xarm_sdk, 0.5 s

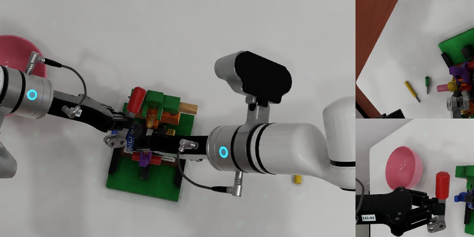R 316 28 230, 25 65 -72, -6 -73 -68, 32. L 370 65 194, -6 -73 -68, 64 50 -59, 10. Camera 102 9 1035, 30 -3 -95, -9 -100 0
right.set_servo_cartesian([315.9, 28.3, 229.8, -136.6, -8.2, -12.7])
right.set_gripper_position(433)
left.set_servo_cartesian([370.2, 65.1, 193.7, -139.4, 25.6, 148.6])
left.set_gripper_position(133)

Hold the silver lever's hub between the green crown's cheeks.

right.set_servo_cartesian([342.4, 24.8, 232.0, -136.1, -11.7, -15.8])
right.set_gripper_position(437)
left.set_servo_cartesian([371.1, 63.3, 194.6, -139.1, 25.8, 148.9])
left.set_gripper_position(0)
